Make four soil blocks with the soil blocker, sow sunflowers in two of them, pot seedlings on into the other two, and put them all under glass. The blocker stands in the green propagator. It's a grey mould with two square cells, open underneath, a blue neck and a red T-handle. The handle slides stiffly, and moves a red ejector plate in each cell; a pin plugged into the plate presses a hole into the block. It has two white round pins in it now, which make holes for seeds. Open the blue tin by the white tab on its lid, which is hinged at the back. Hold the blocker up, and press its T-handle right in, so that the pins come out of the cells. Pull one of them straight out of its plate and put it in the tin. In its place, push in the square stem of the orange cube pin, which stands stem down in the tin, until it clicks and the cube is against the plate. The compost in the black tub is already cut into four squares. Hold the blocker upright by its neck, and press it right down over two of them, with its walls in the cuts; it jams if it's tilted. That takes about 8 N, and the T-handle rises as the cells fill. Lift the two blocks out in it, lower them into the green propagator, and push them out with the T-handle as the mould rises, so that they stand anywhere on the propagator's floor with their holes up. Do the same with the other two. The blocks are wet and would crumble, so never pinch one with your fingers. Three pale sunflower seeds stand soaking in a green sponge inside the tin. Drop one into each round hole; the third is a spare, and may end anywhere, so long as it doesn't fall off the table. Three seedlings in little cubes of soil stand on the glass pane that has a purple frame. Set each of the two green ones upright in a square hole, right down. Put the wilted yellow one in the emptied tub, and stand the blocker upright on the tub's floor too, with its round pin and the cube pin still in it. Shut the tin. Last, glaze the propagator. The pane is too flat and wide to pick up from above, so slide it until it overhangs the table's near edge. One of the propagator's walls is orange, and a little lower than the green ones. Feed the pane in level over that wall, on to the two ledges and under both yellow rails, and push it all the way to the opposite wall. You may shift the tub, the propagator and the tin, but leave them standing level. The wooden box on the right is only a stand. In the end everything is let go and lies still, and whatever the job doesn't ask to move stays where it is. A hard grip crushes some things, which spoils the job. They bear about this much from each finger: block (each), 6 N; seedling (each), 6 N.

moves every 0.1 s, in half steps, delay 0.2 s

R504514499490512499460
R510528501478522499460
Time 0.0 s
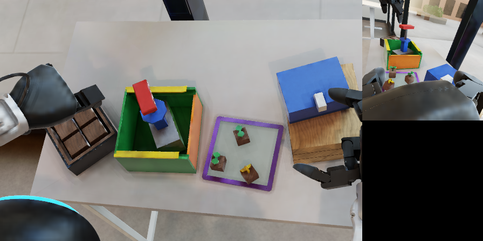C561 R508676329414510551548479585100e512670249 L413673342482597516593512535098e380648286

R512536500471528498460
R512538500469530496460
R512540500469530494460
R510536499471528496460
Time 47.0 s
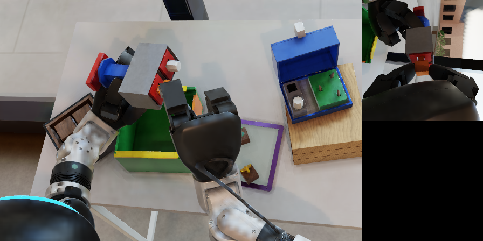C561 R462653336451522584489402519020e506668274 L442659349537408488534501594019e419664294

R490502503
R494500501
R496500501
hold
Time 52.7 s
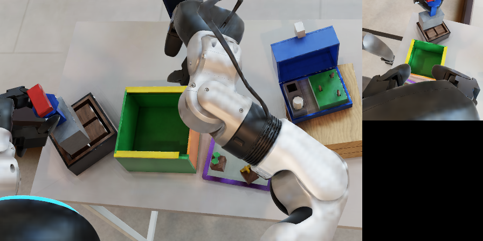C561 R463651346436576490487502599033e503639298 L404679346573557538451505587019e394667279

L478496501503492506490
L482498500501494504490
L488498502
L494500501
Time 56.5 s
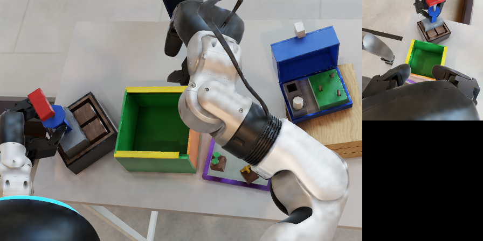C561 R463651346436576490487502599033e503639298 L401692348568557545447496585019e398671275

L503518492492498497490
L503518490492500499490
L501518492492500499490
L503518492492500497490
L503518490492498497490
L503518490492498497490
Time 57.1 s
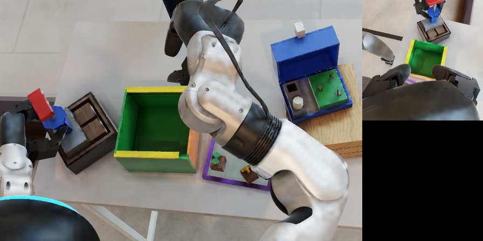C561 R463651346436576490487502599033e503639298 L401693348568557545447496585019e398671275

L501522490492498499490
L500526488492500497490
L500526488492500497490
L502526488492498497490
L502526488490498497490
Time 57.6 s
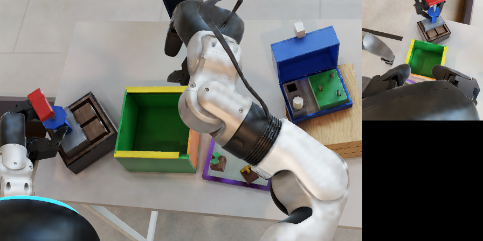C561 R463651346436576490487502599033e503639298 L401693348568557546448495585019e398671274

L502524488490498497490
L502524486488498498490
L502524486488498498490
L502524486488498498490
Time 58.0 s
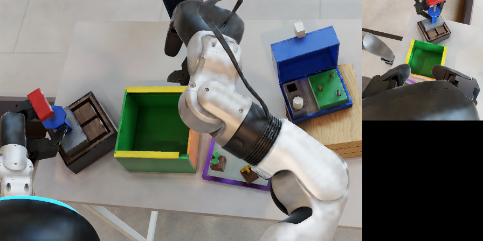C561 R463651346436576490487502599033e503639298 L401693348568556546447494585019e398671274

L502524488490500497490
R500500500500500500465 L502506488490500497490
R500500500500500500465 L501488490490500497490
R500500500500500500476 L501472494490502497490
R500500500500500500494 L500458500494502499490
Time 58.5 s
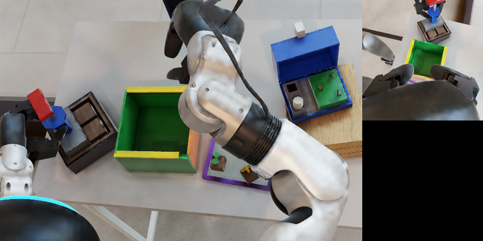C561 R463651346436576490487502599016e503639298 L400693347568557546447495585019e398671275

L501448504
L503444506500504500490
L523440505500508500490
L543436502500514500490
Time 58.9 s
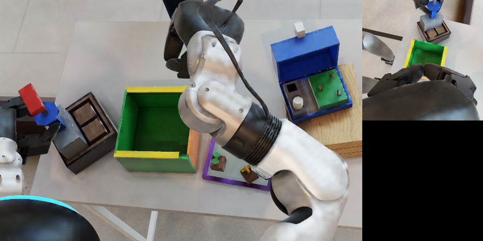C561 R463651346436576490487502599000e503639298 L400686347569558543447500585019e396669276

L538458501500512500490
L546466498500512500490
L560470498498516500490
L574460498500520500490
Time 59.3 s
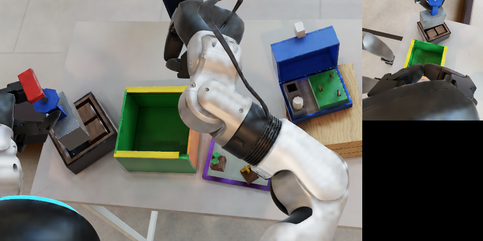C561 R463651346436576490487502599000e503639298 L405677347572558538453500588019e395667280

L580474497500522502490
L582486495500522502490
L584492495500522500490
L582494497500522500490
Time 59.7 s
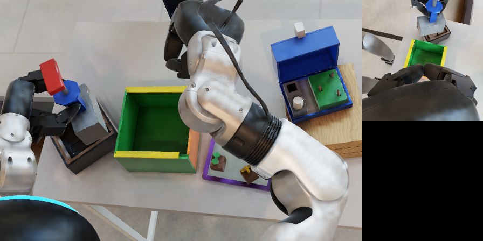C561 R463651346436576490487502599000e503639298 L418672347576558530464499593019e397666285

L585496499500522502490
L583500499500522502490
L584504497498522502490
L582506497500522502490
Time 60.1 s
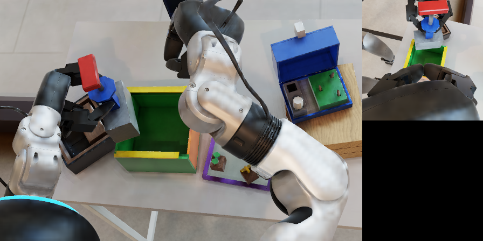C561 R463651346436576490487502599000e503639298 L432671346580557519477499597019e402666288

L579506499500520502490
L551528501503512504490
L527548504503506504490
R476506501 L515554504
